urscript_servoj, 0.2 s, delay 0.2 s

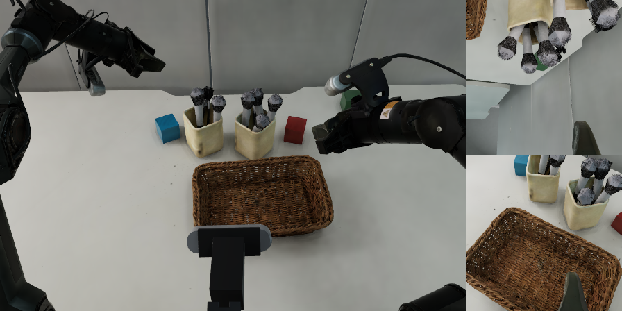R joints 22 55 -52 12 42 -20, 265 -176 332, 63 42 -66, 55 -84 0, 50. L joints -2 112 -106 -46 65 -108, 480 143 311, 35 -68 -65, 90 44 2, 40. Camera -240 -1 834, 66 -2 -75, -3 -100 0
servoj([0.3845, 0.9620, -0.9047, 0.2145, 0.7355, -0.3417]) # right
rq_move(130) # right
servoj([-0.0395, 1.9563, -1.8522, -0.8047, 1.1399, -1.8812]) # left
rq_move(155) # left

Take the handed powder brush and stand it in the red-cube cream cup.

servoj([0.3482, 0.9188, -0.8579, 0.3056, 0.6815, -0.4413]) # right
